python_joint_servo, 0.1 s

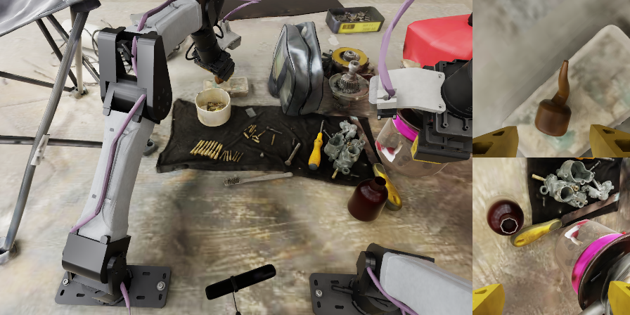R joints -11 60 77 -86 -1 -92, 190 -264 250, 36 -5 -93, 92 -15 36, 68. L joints -14 147 141 -60 2 21, 569 83 73, 38 -14 -91, -56 -82 -11, 47. Camera -94 -4 533, 60 3 -80, 4 -100 -1
right.servo_j([-0.193, 1.053, 1.351, -1.499, -0.023, -1.598])
right.gripper.move(0.068)
left.servo_j([-0.245, 2.565, 2.464, -1.051, 0.042, 0.375])
left.gripper.move(0.047)

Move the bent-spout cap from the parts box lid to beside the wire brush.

right.servo_j([-0.169, 1.013, 1.317, -1.537, 0.002, -1.743])
left.servo_j([-0.235, 2.591, 2.486, -1.047, 0.070, 0.395])
left.gripper.move(0.046)
